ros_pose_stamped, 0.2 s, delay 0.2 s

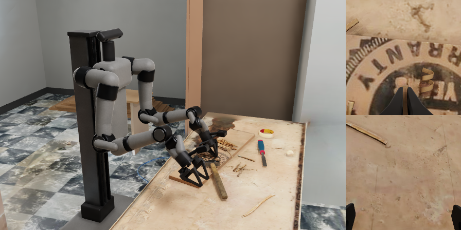R 597 -286 130, 76 -13 -63, 0 -98 20, 89. L 538 127 38, 52 -6 -85, -10 -99 0, 4. Base. Camera 929 -1435 835, -35 87 -34, 93 37 0
right_pose: {position: {x: 0.5970, y: -0.2860, z: 0.1303}, orientation: {x: 0.903, y: 0.043, z: 0.419, w: 0.091}}
right_gripper: {position: 0.0889}
left_pose: {position: {x: 0.5382, y: 0.1274, z: 0.0377}, orientation: {x: 0.961, y: -0.049, z: 0.272, w: 0.015}}
left_gripper: {position: 0.0041}
base: {forward: 0.0000, left: 0.0000, turn_left: 0.000}

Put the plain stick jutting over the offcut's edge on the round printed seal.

right_pose: {position: {x: 0.5970, y: -0.2863, z: 0.1302}, orientation: {x: 0.903, y: 0.042, z: 0.418, w: 0.091}}
left_pose: {position: {x: 0.5381, y: 0.1261, z: 0.0377}, orientation: {x: 0.961, y: -0.049, z: 0.272, w: 0.016}}
left_gripper: {position: 0.0183}
base: {forward: -0.0002, left: 0.0001, turn_left: 0.000}
